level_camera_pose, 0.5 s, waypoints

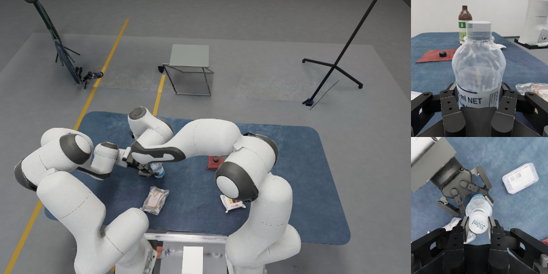R -234 958 528, 0 100 0, 78 0 62, 28. L -227 1091 523, 95 24 -19, -20 -1 -98, 51. Camera 1162, 2 83 56, 100 -3 0
R441740382500600500578500562028 L443773381595524481480499402051

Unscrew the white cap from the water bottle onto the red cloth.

R457740387500600500579500562000 L443773381595524480480499402085
